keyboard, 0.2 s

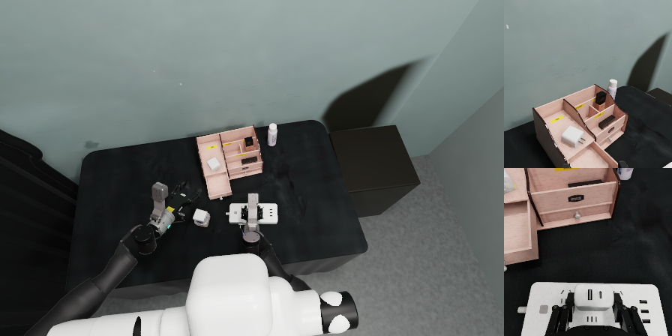R -22 1155 384, 0 66 75, 100 0 0, 47. L -249 981 404, 41 37 84, 91 -6 -42, 62. Camera 1240, -2 89 45, 100 2 0

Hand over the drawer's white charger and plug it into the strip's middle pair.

R> f1 x46
